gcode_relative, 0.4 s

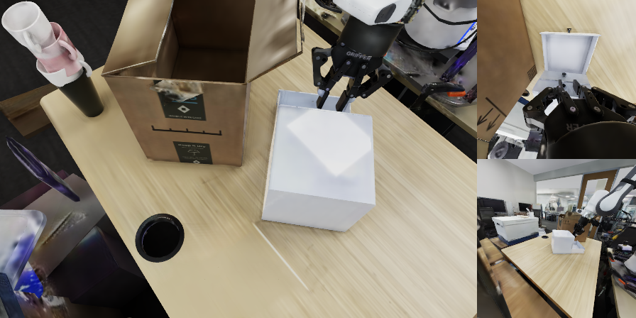R 462 18 151, 33 4 -94, -63 75 -18, 32. Camera 819 174 620, -30 -34 -89, -75 66 0

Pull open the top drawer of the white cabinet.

G91 G1 X-0.5 Y-0.3 Z0.0 A0.0 B0.0 C0.0 S31.8
